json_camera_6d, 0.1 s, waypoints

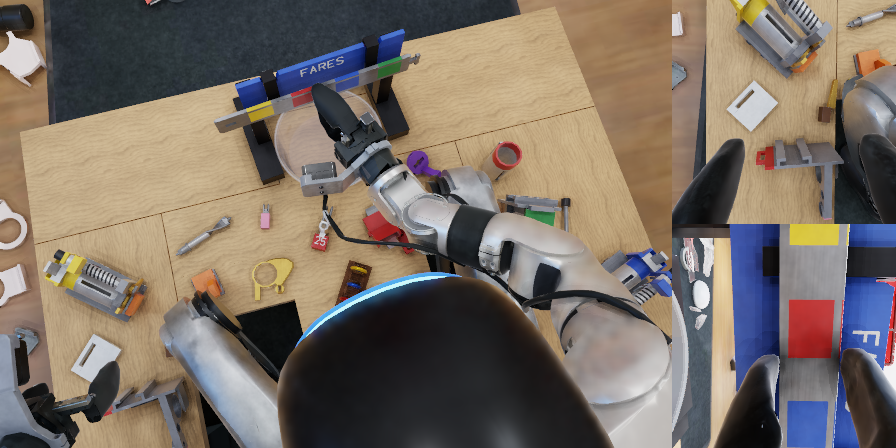R -15 -162 661, -59 -78 20, -1 -24 -97, 34. L -291 178 572, -6 -30 95, 97 -25 -1, 71. Camera 942, 0 -22 -97
{"right": {"position": [-0.015, -0.162, 0.661], "rotation": [-0.809, 0.573, -0.129, -0.013, -0.236, -0.972], "gripper": 0.034}, "left": {"position": [-0.291, 0.178, 0.572], "rotation": [-0.240, -0.923, -0.301, 0.969, -0.247, -0.014], "gripper": 0.071}}

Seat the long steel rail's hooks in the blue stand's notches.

{"right": {"position": [-0.014, -0.160, 0.670], "rotation": [-0.807, 0.576, -0.130, -0.013, -0.237, -0.971], "gripper": 0.000}, "left": {"position": [-0.291, 0.178, 0.572], "rotation": [-0.233, -0.920, -0.315, 0.970, -0.244, -0.008], "gripper": 0.070}}
